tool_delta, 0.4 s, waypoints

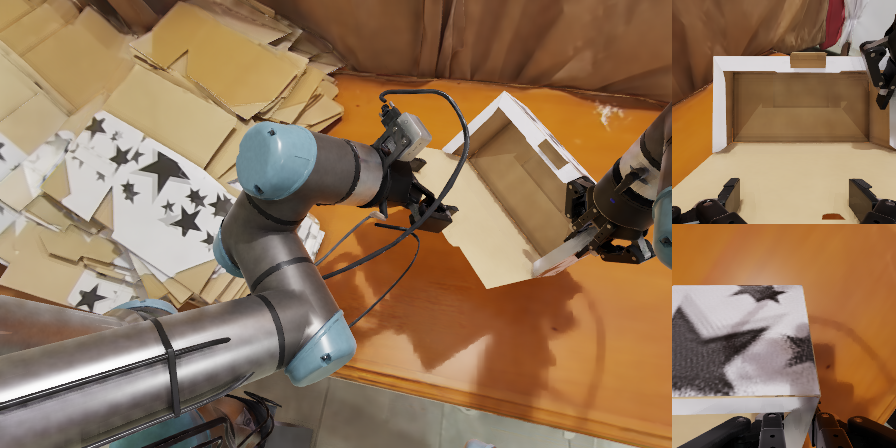R 307 559 249, -3 100 -1, 39 0 -92, 21. L 103 517 330, 65 70 30, 40 2 -92, 88. Camera 772, -9 88 47, 100 10 0

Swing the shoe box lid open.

R500500500500500500479 L469500516501512500500
